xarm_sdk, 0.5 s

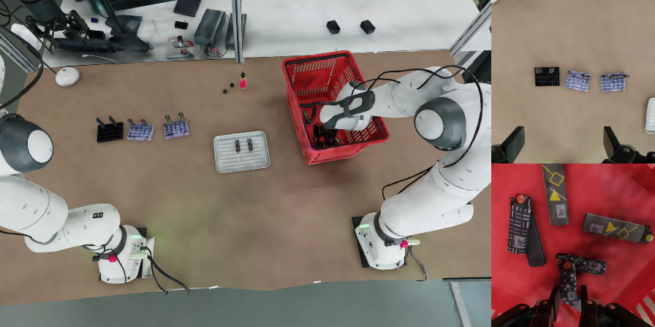R 403 -346 42, -18 19 -96, -74 -67 1, 28. L 556 552 531, -1 -1 -100, 10 -99 1, 88. Camera -175 15 1166, 41 -1 -91, -5 -100 -1
right.set_servo_cartesian([403.0, -346.3, 42.2, 179.6, 15.3, -48.0])
right.set_gripper_position(269)
left.set_servo_cartesian([556.2, 551.6, 530.5, 179.3, 0.6, 6.0])
left.set_gripper_position(850)

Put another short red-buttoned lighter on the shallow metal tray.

right.set_servo_cartesian([407.4, -347.7, 26.8, 179.9, 15.1, -46.8])
right.set_gripper_position(275)
